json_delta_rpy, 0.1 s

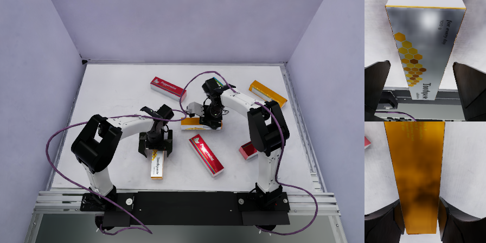R 353 -130 38, 2 26 -97, 100 -1 2, 43. L 205 126 30, -1 1 -100, 0 -100 -1, 91. Camera -160 6 960, 49 1 -87, 0 -100 -1

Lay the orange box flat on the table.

{"right": {"position": {"x": 0.4, "y": 0.1, "z": 0.8}, "grip": 0.39}}
